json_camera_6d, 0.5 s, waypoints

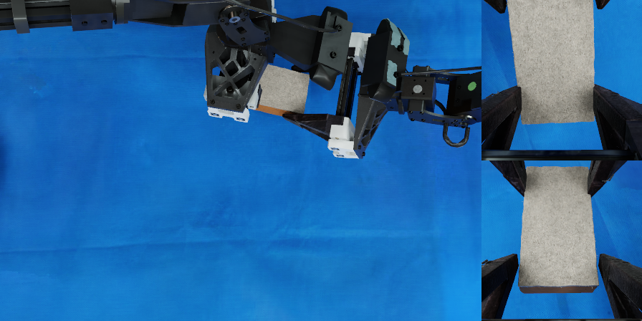R 71 -88 712, -91 -10 40, 19 -96 21, 63. L 7 -104 697, 10 25 96, -22 95 -22, 51. Camera 776, 1 -23 -97
{"right": {"position": [0.071, -0.088, 0.712], "rotation": [-0.367, -0.264, -0.892, 0.191, -0.960, 0.205], "gripper": 0.063}, "left": {"position": [0.007, -0.104, 0.697], "rotation": [0.971, 0.187, -0.147, -0.217, 0.950, -0.224], "gripper": 0.051}}

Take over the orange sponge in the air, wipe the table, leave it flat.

{"right": {"position": [0.063, -0.090, 0.715], "rotation": [-0.374, -0.276, -0.885, 0.196, -0.956, 0.216], "gripper": 0.061}, "left": {"position": [0.007, -0.104, 0.697], "rotation": [0.971, 0.188, -0.147, -0.218, 0.950, -0.224], "gripper": 0.048}}
